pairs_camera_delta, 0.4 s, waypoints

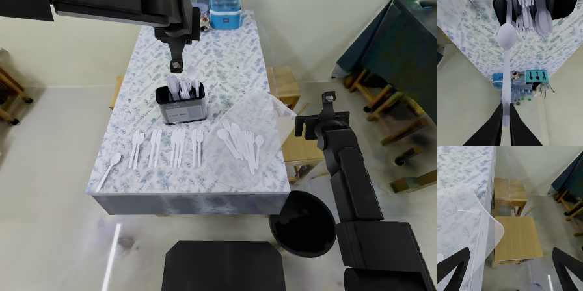R 311 -90 629, 11 -47 88, 98 -7 -16, 99. L -87 -288 517, 6 -20 98, -100 -6 5, 8. Base. Camera 652, 0 -50 -86

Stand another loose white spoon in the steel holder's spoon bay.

R: position x=+0 y=+0 z=+0 | L: position x=+3 y=-7 z=+28 rotation rx=+0.1 ry=-0.3 rz=-0.9 grip=-8 | base forward=+0 left=+0 turn_left=-0.1
